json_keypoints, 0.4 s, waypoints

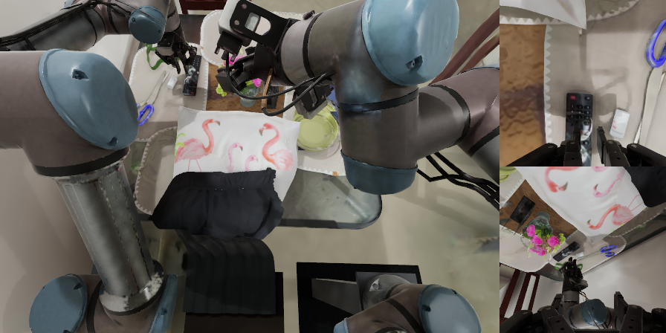R 418 39 416, 54 54 -64, -71 71 0, 64. L 721 260 86, 0 0 -100, 1 100 0, 22. Camera 74 5 760, 39 1 -92, 3 -100 0
{"right": {"points": [353.2, -26.1, 492.9, 447.7, 8.9, 415.5, 388.4, 68.4, 415.6]}, "left": {"points": [721.5, 260.2, 206.2, 721.2, 281.1, 86.2, 720.9, 239.3, 86.2]}}

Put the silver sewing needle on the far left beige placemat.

{"right": {"points": [353.2, -26.6, 491.6, 448.1, 8.9, 414.9, 389.0, 68.0, 414.7]}, "left": {"points": [720.3, 263.2, 216.6, 720.7, 284.5, 96.6, 720.3, 242.7, 96.5]}}
